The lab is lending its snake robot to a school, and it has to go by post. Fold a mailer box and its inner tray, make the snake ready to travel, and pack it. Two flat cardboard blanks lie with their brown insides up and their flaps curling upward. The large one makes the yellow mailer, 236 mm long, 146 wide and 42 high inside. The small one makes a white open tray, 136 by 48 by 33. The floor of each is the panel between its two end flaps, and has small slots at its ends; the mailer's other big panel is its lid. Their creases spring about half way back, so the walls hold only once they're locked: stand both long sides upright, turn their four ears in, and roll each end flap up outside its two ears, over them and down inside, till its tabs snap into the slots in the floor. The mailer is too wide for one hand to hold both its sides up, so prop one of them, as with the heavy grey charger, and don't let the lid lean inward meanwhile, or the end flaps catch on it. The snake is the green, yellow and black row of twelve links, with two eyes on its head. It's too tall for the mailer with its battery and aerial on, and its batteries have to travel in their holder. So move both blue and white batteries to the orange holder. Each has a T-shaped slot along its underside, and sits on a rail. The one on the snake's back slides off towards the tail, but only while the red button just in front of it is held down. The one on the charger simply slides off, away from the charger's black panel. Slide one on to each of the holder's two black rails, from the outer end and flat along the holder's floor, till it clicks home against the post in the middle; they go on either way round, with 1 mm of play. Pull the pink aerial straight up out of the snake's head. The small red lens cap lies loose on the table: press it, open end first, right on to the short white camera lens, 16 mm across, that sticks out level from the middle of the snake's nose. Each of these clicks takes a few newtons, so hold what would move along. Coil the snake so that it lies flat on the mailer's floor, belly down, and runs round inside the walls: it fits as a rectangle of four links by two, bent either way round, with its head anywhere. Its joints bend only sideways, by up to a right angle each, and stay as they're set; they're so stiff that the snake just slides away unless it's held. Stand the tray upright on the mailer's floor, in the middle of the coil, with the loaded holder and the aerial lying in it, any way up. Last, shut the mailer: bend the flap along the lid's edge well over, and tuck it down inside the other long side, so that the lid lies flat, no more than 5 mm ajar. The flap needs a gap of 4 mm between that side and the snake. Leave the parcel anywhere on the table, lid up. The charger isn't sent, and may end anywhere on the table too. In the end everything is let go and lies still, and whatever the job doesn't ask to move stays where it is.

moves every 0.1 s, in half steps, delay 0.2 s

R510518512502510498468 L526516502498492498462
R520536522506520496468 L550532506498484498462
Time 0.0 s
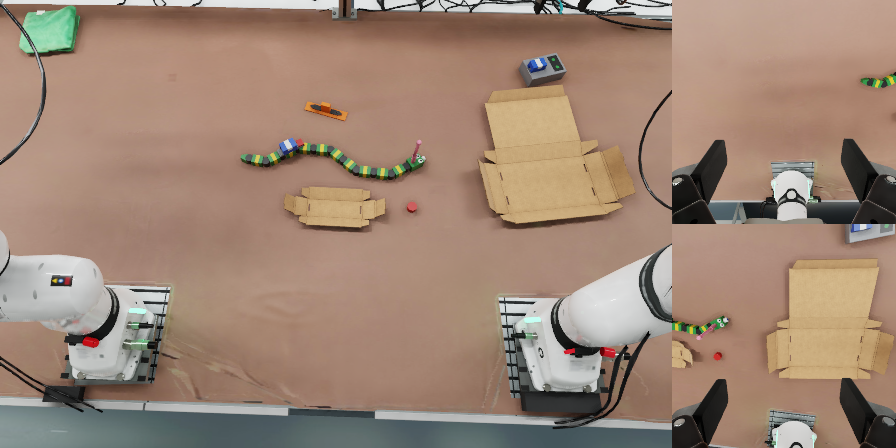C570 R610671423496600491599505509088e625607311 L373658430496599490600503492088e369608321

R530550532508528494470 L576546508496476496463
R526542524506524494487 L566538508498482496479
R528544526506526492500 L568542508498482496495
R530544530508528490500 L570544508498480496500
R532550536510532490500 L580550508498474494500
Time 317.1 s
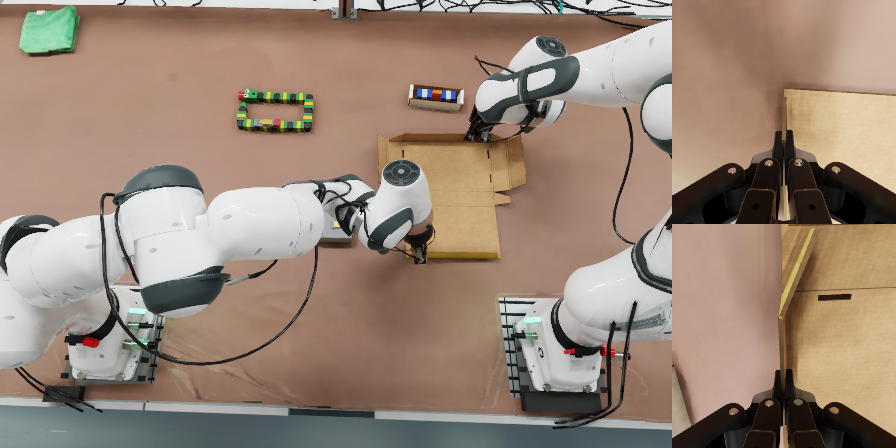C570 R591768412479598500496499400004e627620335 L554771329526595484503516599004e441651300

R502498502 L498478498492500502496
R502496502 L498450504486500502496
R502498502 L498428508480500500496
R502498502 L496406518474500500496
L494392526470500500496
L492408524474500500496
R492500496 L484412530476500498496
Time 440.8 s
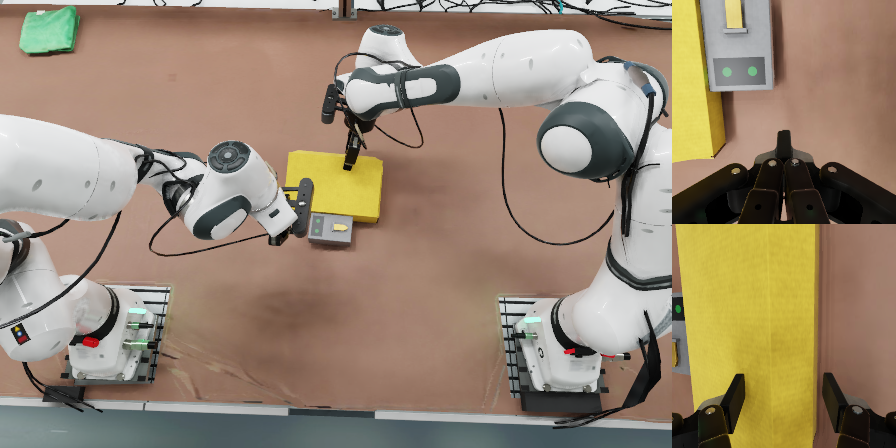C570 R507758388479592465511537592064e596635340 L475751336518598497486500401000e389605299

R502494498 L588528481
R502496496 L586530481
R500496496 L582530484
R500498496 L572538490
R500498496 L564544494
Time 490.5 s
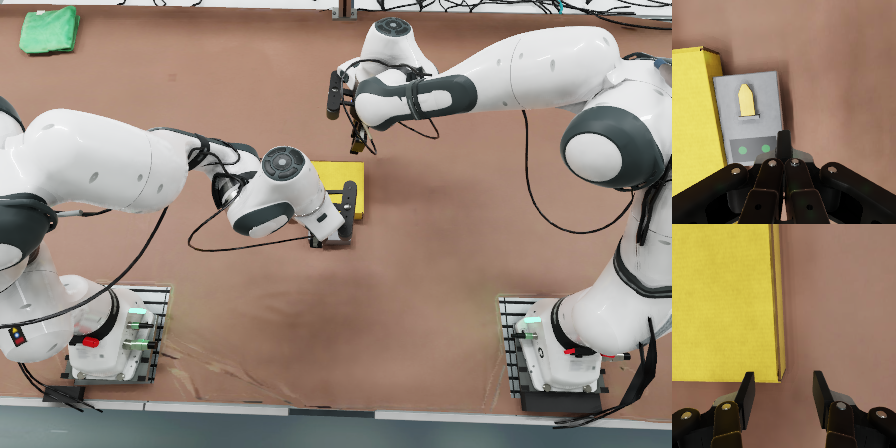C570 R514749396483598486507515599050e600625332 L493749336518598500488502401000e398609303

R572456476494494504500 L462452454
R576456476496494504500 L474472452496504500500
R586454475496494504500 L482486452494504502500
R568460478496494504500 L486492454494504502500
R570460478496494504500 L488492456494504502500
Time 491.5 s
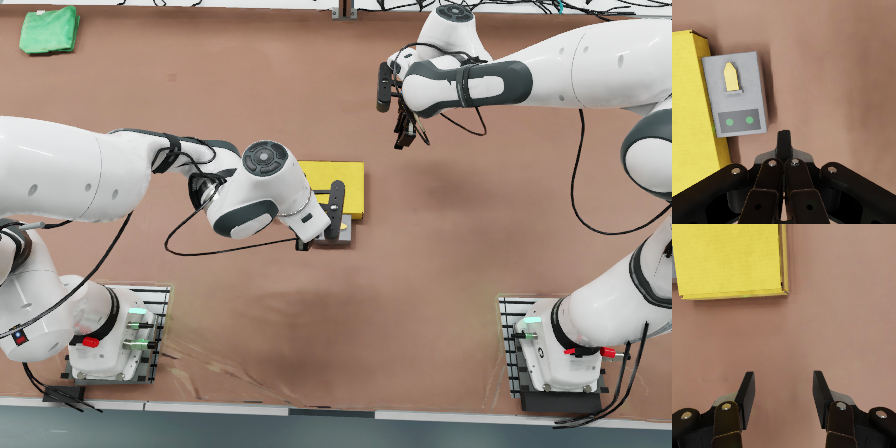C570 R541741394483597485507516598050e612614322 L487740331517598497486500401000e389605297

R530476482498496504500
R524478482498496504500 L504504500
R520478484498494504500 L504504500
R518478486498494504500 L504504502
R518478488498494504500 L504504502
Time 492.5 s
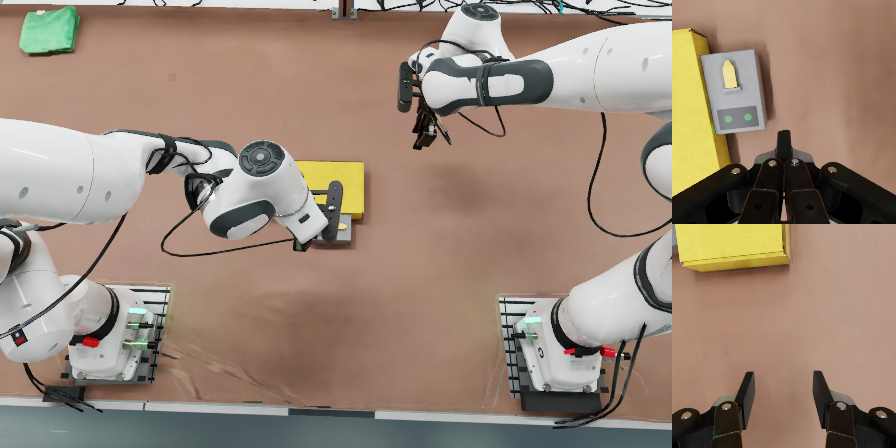C570 R550740393483597485507516598050e615611317 L486740331517598497486500401000e388604296

R500480488498494504500 L504504502
R500480488498494504500 L504504500
R500480488 L504502500
R500486492 L506502502
R500492496 L506500502
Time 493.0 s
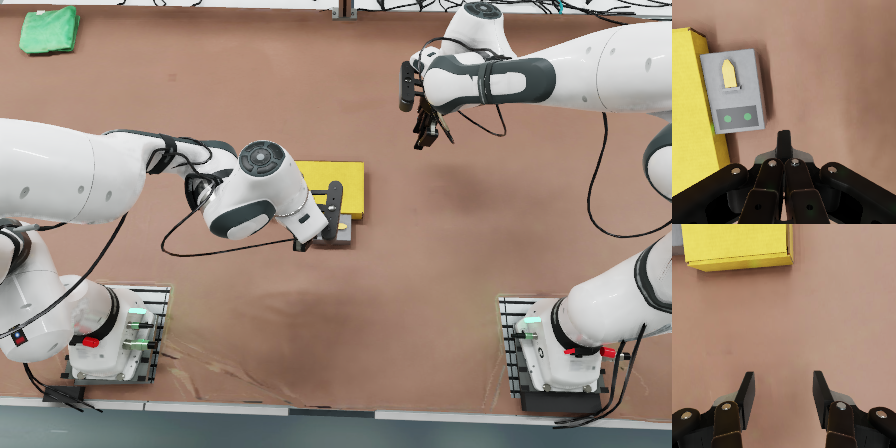C570 R550738393483597484506517598050e616610317 L486740331517599497486500401000e388605297

L506498502
R498504500 L506498502
R498504500 L504500502
R498504502
R498504504
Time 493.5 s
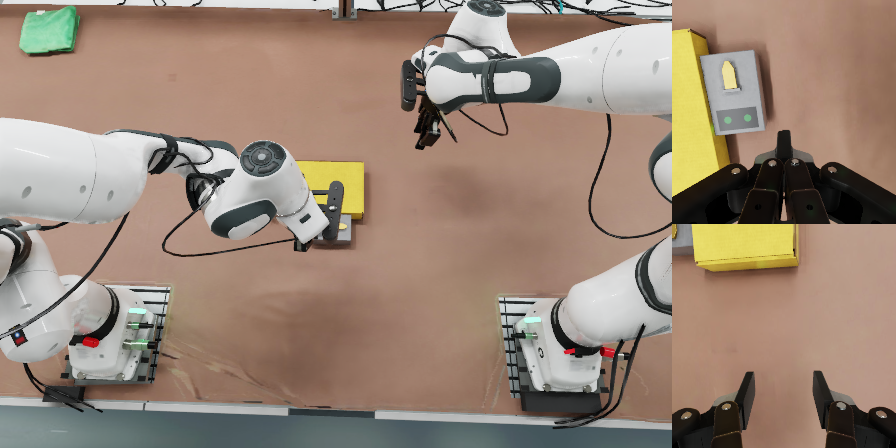C570 R550737391482597484504518598050e616610315 L487740331517598497486500401000e388605297

R498502504
R498502504
R498502504
R496502504
R496502504
R496502502 L500498500500500500540
R496502504 L500500500500500500540
R496502502 L500500500500500500540
R496502504 L500500500500500500540
R496502504 L500500500500500500533
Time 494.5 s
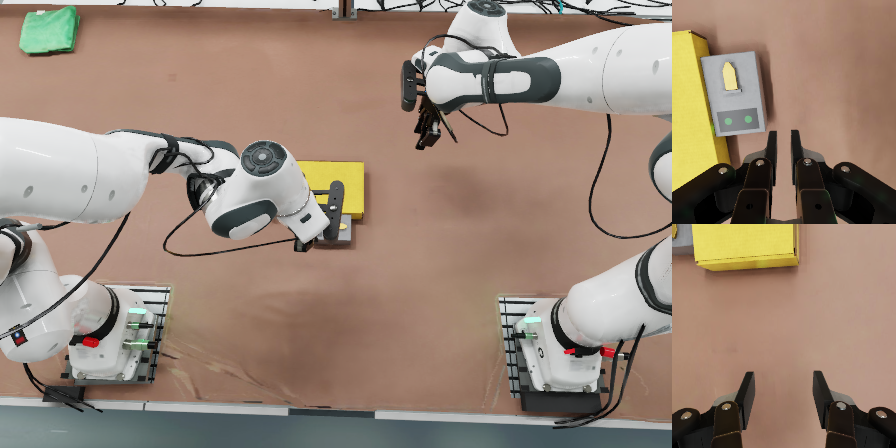C570 R550737391482597484505518598050e616610315 L487740331517598497486500401026e389605297

R498502504 L500500500500500500520
R498502504 L500500500500500500507
R498502504
R498500504
hold
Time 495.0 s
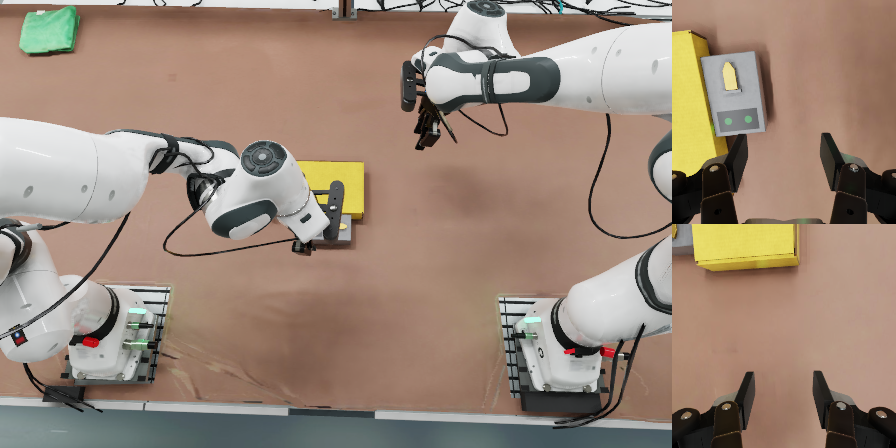C570 R550737391482597483505518598050e616610315 L487740331517598497486500401060e389605297

hold
hold
hold
hold
hold
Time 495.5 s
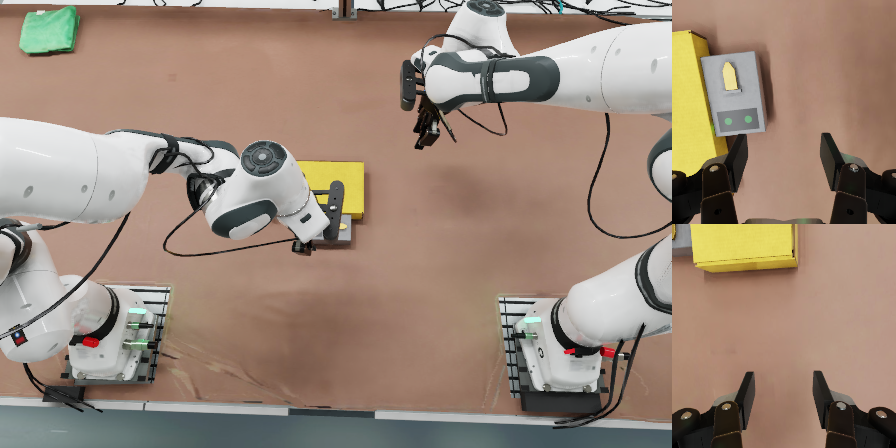C570 R550737392482597483505518598050e616610316 L487740331517598497486500401060e389605297

hold
hold
hold
hold
hold
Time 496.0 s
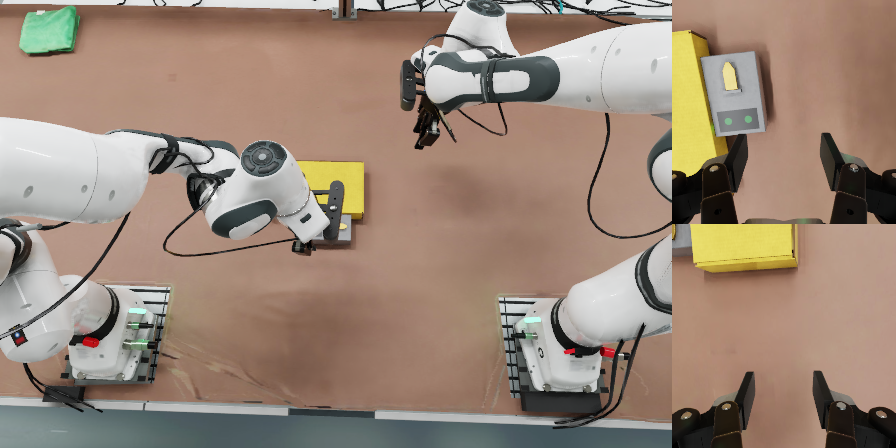C570 R550737392482597483505518598050e616610316 L487740331517598497486500401060e389605297

hold
hold
hold
hold
hold
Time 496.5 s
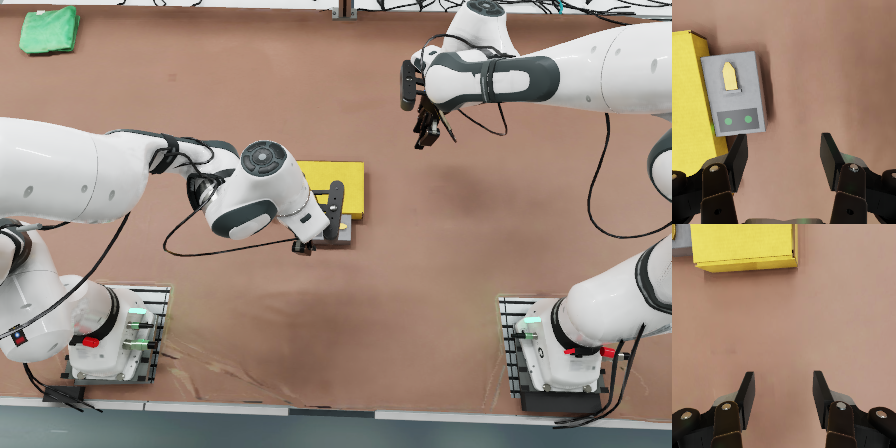C570 R550737392482597483505518598050e616610316 L487740331517598497486500401059e389605297

done
